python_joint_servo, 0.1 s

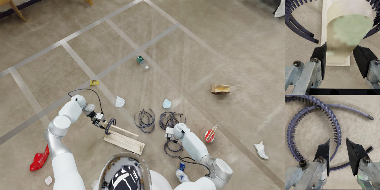R joints -30 48 -30 72 -18 -34 -55, 407 -305 33, 2 -2 -100, 98 -19 2, 23. L joints -14 -60 101 -35 -62 -34 74, 456 232 164, -33 -56 -76, -93 33 16, 38. Camera 57 -30 1510, 45 0 -89, 3 -100 2
right.servo_j([-0.517, 0.836, -0.528, 1.264, -0.317, -0.586, -0.965])
right.gripper.move(0.023)
left.servo_j([-0.239, -1.044, 1.764, -0.615, -1.078, -0.592, 1.292])
left.gripper.move(0.038)

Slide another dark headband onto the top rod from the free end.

right.servo_j([-0.523, 0.848, -0.528, 1.240, -0.317, -0.575, -0.951])
left.gripper.move(0.000)
